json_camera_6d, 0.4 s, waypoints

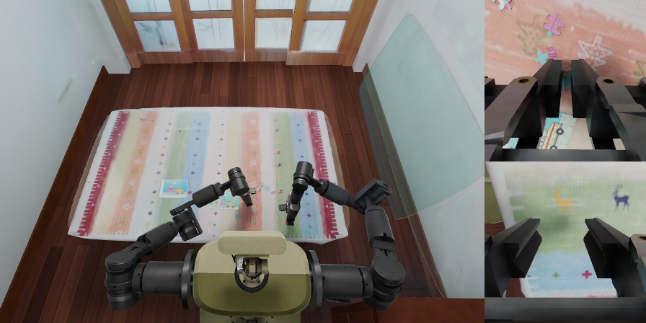R 222 263 1288, 2 52 86, 7 -85 51, 41. L 35 205 1385, 19 47 86, 27 82 -50, 8. Camera 1331, -2 -52 -86
{"right": {"position": [0.222, 0.263, 1.288], "rotation": [-0.997, -0.053, 0.056, 0.075, -0.854, 0.515], "gripper": 0.041}, "left": {"position": [0.035, 0.205, 1.385], "rotation": [0.944, -0.328, -0.035, 0.267, 0.821, -0.504], "gripper": 0.008}}

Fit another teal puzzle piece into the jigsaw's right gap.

{"right": {"position": [0.222, 0.263, 1.288], "rotation": [-0.997, -0.053, 0.056, 0.075, -0.854, 0.514], "gripper": 0.042}, "left": {"position": [-0.001, 0.186, 1.396], "rotation": [0.734, -0.659, 0.163, 0.660, 0.637, -0.397], "gripper": 0.007}}
